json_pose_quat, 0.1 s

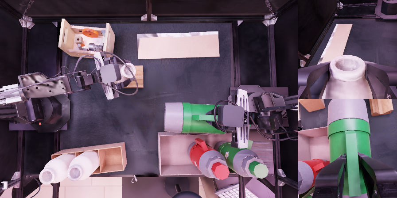R -36 -184 310, -1 60 -80, 100 -6 -6, 14. L 131 65 239, 31 -79 -53, -95 -25 -19, 48. Camera -13 -3 857, 7 0 -100, -2 -100 0
{"right": {"position": [-0.036, -0.184, 0.310], "rotation": [0.237, -0.697, -0.643, -0.211], "gripper": 0.014}, "left": {"position": [0.131, 0.065, 0.239], "rotation": [0.228, 0.664, -0.568, 0.431], "gripper": 0.048}}

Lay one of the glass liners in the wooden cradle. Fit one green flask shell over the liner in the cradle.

{"right": {"position": [-0.034, -0.180, 0.310], "rotation": [0.241, -0.688, -0.647, -0.225], "gripper": 0.000}, "left": {"position": [0.141, 0.061, 0.245], "rotation": [0.223, 0.666, -0.562, 0.437], "gripper": 0.003}}
